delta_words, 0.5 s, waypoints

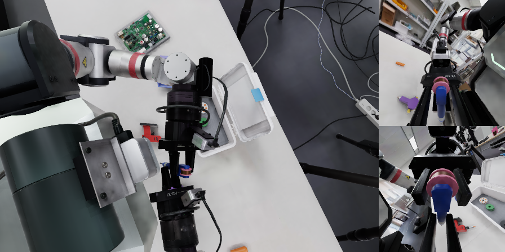R -55 610 -28, -18 11 98, 78 62 8, 16. L -20 566 -20, -3 15 -99, -78 -62 -7, 37. Camera 918, 0 99 15, 100 0 0

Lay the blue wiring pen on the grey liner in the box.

R right 0 tipaway 0 close 16 L left 11 down 14 away 3 tipaway 0 open 1
